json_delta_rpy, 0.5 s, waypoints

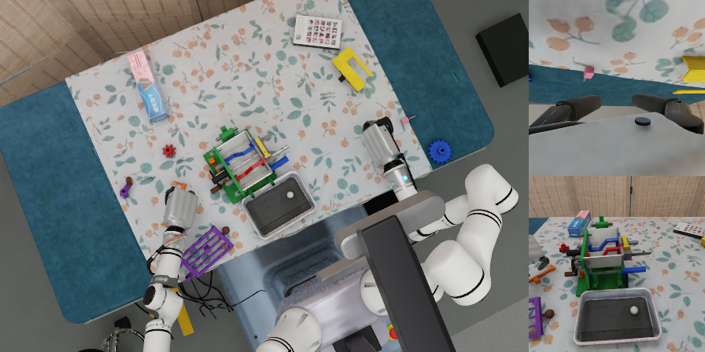R 356 -354 91, 35 -62 -70, 91 41 9, 30, tips -11 71 130, -10 124 137, -17 87 82, -34 86 77, -53 91 74. L 410 265 48, 21 20 -96, 71 -70 1, 25, tips -5 70 134, -4 120 141, 7 85 85, 25 87 81, 44 93 78. Camera 255 77 1385, 10 -5 -99, -44 -90 0

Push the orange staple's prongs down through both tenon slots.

{"right": {"position": {"x": -103.7, "y": -102.2, "z": -24.9}, "rotation": {"roll": -4.9, "pitch": 2.3, "yaw": -19.6}, "grip": 0.38, "thumb": {"thumb_x": 0.0, "thumb_y": 0.6, "thumb_z": -0.1}, "index": {"index_x": 0.0, "index_y": -0.6, "index_z": -0.2}, "middle": {"middle_x": 0.0, "middle_y": 0.0, "middle_z": 0.1}}, "left": {"position": {"x": -5.8, "y": -2.5, "z": -5.0}, "rotation": {"roll": 0.1, "pitch": 0.0, "yaw": -0.9}, "grip": 0.31, "thumb": {"thumb_x": 0.0, "thumb_y": 0.4, "thumb_z": -0.1}, "index": {"index_x": 0.0, "index_y": -0.5, "index_z": -0.2}, "middle": {"middle_x": 0.0, "middle_y": 0.0, "middle_z": 0.1}, "little": {"little_x": 0.0, "little_y": 0.0, "little_z": -0.1}}}
